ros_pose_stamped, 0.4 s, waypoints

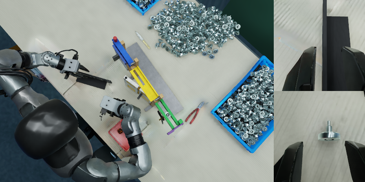R 180 21 41, -26 59 -76, 92 38 -2, 38. L 199 188 67, 40 -68 -61, -87 -50 -1, 23. Camera 201 -133 1013, 11 12 -99, 72 -69 0
right_pose: {position: {x: 0.1803, y: 0.0209, z: 0.0406}, orientation: {x: -0.523, y: -0.779, z: -0.185, w: 0.292}}
right_gripper: {position: 0.0375}
left_pose: {position: {x: 0.1991, y: 0.1876, z: 0.0673}, orientation: {x: 0.776, y: -0.451, z: 0.383, w: 0.218}}
left_gripper: {position: 0.0229}

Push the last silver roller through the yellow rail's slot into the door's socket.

right_pose: {position: {x: 0.1812, y: 0.0344, z: 0.0144}, orientation: {x: -0.522, y: -0.778, z: -0.194, w: 0.289}}
right_gripper: {position: 0.0382}
left_pose: {position: {x: 0.1990, y: 0.1875, z: 0.0671}, orientation: {x: 0.775, y: -0.452, z: 0.384, w: 0.218}}
left_gripper: {position: 0.0238}
